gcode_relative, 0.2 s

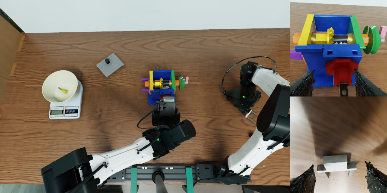R 282 -414 25, -32 -36 -88, 73 -69 2, 53. L 271 -20 152, 90 -3 -43, -2 -100 3, 37. Camera 68 33 799, 34 4 -94, 0 -100 -4

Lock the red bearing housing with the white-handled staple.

T1 G91 G1 X-1.0 Y-0.1 Z-1.2 A0.0 B0.1 C0.2 S49.7
T2 G91 G1 X10.9 Y19.4 Z22.2 A-1.0 B-0.7 C-9.4 S62.9
